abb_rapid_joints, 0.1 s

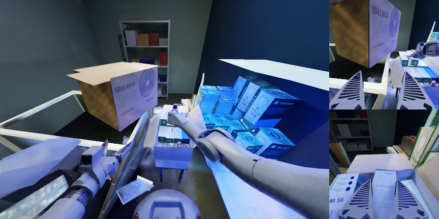R joints -7 8 -32 -37 38 -16 -39, 812 -87 103, 80 -18 -57, -21 -98 0, 71. L joints 128 -3 -8 -164 -4 16 -6, 350 259 286, 94 0 -35, -1 -100 -2, 119. Base. Camera 51 25 716, 81 0 -58, 0 -100 0
T_ROB_R: MoveAbsJ [-7.2,7.9,-31.8,-37.1,37.7,-16.0,-38.9], vmax, fine, tool0;
T_ROB_R: g_MoveTo 71.2;
T_ROB_L: MoveAbsJ [127.9,-3.0,-8.3,-164.2,-4.4,16.3,-5.7], vmax, fine, tool0;
T_ROB_L: g_MoveTo 119.1;
Set_base [0.0,0.0,0.0];

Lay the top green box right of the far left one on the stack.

T_ROB_R: MoveAbsJ [-9.3,5.6,-31.4,-46.6,38.4,-22.2,-41.7], vmax, fine, tool0;
T_ROB_R: g_MoveTo 67.9;
Set_base [-0.1,0.0,0.0];
